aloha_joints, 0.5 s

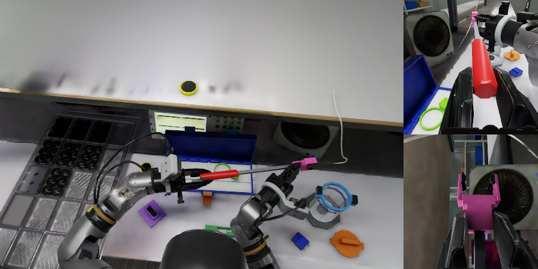R joints -30 -3 23 -6 44 -63 -65, 347 -203 182, 77 -64 0, 0 0 -100, 22. L joints -41 61 -27 -13 -66 15 -40, 294 22 189, 26 -97 -5, -97 -26 -1, 18. Camera -23 10 820, 57 5 -82, 10 -99 1
[-0.708, 1.062, -0.479, -0.234, -1.147, 0.269, -0.701, 0.22, -0.529, -0.054, 0.404, -0.110, 0.759, -1.096, -1.127, 0.26]

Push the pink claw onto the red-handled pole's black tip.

[-0.713, 1.047, -0.485, -0.235, -1.149, 0.270, -0.714, 0.00, -0.601, 0.020, 0.380, -0.049, 0.681, -1.094, -1.218, 0.00]
